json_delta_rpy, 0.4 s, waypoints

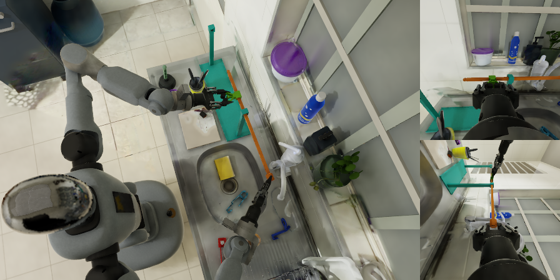R 618 -58 311, 70 71 0, 0 0 100, 26. L 576 310 323, 93 -4 -37, -3 -100 2, 44. Camera 347 -166 1444, 8 28 -96, 96 -29 0

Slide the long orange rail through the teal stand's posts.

{"right": {"position": {"x": 0.0, "y": -0.1, "z": -0.1}, "grip": 0.00}, "left": {"position": {"x": -0.4, "y": -14.6, "z": -1.0}, "rotation": {"roll": 0.0, "pitch": 0.1, "yaw": -0.1}, "grip": 0.00}}
